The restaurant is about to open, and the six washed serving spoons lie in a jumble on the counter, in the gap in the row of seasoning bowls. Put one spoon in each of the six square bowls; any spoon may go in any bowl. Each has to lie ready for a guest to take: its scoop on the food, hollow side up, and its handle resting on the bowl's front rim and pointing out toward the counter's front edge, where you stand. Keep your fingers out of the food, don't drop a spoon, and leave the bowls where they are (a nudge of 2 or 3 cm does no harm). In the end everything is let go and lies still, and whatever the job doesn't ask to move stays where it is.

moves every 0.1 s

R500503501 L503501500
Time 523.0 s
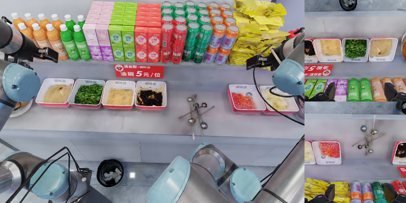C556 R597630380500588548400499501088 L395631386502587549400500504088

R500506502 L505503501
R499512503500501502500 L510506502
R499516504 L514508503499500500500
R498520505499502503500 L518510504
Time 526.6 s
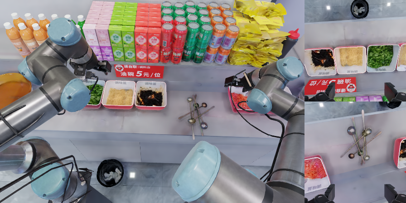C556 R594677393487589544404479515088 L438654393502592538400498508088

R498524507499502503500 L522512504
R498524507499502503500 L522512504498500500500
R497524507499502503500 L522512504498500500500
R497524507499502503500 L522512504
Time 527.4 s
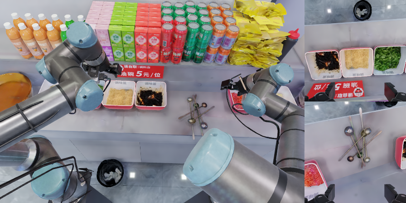C556 R594687395485589544405475519088 L447660394502593536400498509088

R498515504 L514506503
R498515504499501502500 L514506503499500500500
R498514504 L513506503
R499513504499501502500 L512506503
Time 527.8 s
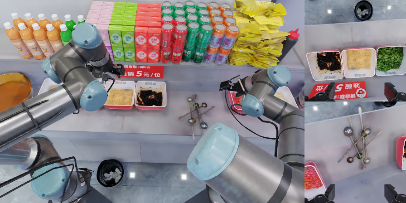C556 R593691396484589543406473520088 L450661395502594535400498509088

R499512503 L511505502
R499511503 L511504502499501500500
R499510503500501502500 L510504502
R499509502 L509503502
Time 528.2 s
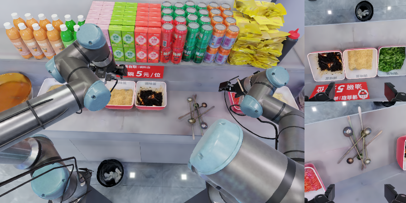C556 R593693397483589543406472520088 L452663395502594534400498510088

R499508502 L508503502
R499507502 L507503502
R499506502 L507502501
R500506502 L506502501
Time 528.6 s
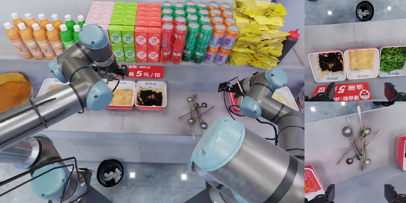C556 R593695397483589543406472521088 L454663396502594534401498510088

R499505502 L506502501
R499504501 L505501501
R499504501499500501500 L504501501
R499504501 L504501501
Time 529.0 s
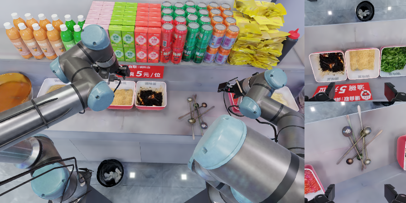C556 R593696398482589543407471521088 L455664396502594534401498510088

R499504501 L504501501
R499504501 L504501501499500500500
R499504502 L504502502
R500504502 L505501502
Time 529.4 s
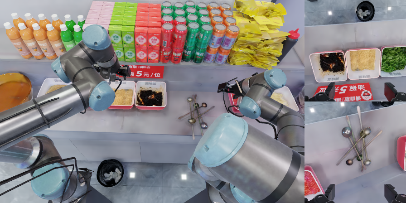C556 R593697398482589542407471521088 L456664396502594533401498510088

R500504502500501501500 L504502501
R500504501 L503501501
R499503501 L503501501
R499503501 L503501501
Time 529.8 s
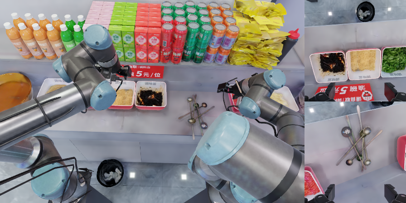C556 R593698398482589542407470522088 L456665396502594533401498510088

R500502501 L503501501
R500502501 L503500500
L502500500
hold
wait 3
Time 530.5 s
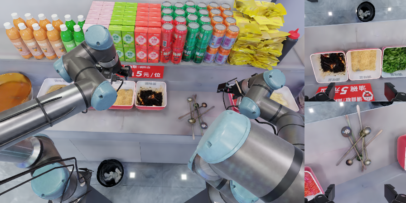C556 R593698399482589543407470522088 L457665396502594533401498510088

hold
R499503500500500500460
R499506501500500500460
R499511503498501501460
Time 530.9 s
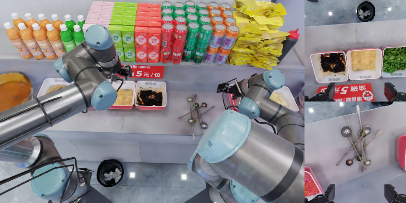C556 R593699399481589543407470522084 L457665396502594533401498510088

R499516504495503502490
R499520505493504503460
R500521506492505503460
R500521507492506503471
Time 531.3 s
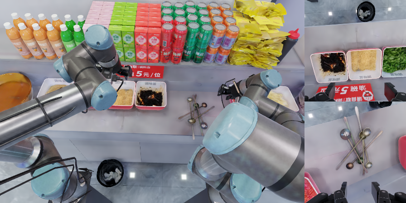C556 R592703400480590539409469526046 L457665396502594533401498510087

R500522507491506503472
R500522507491507503475
R500523507490507503485
R500523507490507503500
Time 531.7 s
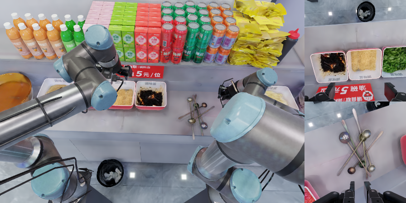C556 R592709401480592533411469534020 L457665396502594533401498510087

R500522507490507503500
R500522506489507503500
R500523506489508503500
R500523506489508503500
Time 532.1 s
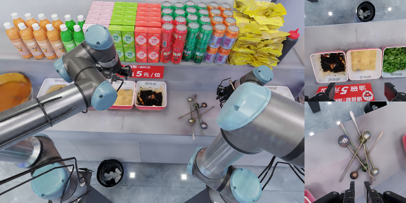C556 R592715402479594526414469542020 L457665396502594533401498510087

R500523507489508502500
R500522507489508502500
R500522507489508502500
R500523507489508502500
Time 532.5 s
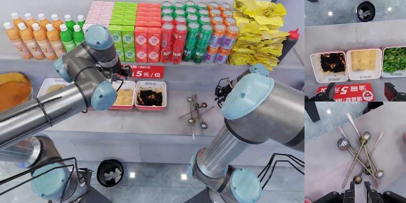C556 R592720404478596518418472550020 L457665396502594533401498510087

R500523506489508502500
R499523506489508502500
R499523506490507501500
R499523507490507501500
